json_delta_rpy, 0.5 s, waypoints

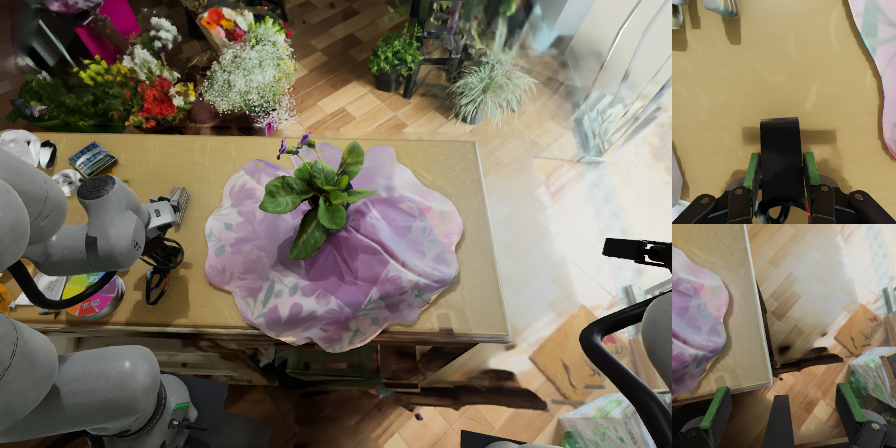R 351 -442 411, 49 -1 -87, 0 -100 1, 85. L 332 492 32, -1 -1 -100, -7 -100 1, 36. Camera 11 -18 976, 47 9 -88, 18 -98 0

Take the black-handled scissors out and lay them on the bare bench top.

{"left": {"position": {"x": 4.7, "y": 3.4, "z": -10.7}, "rotation": {"roll": 0.3, "pitch": -0.5, "yaw": 1.1}, "grip": 0.69}}
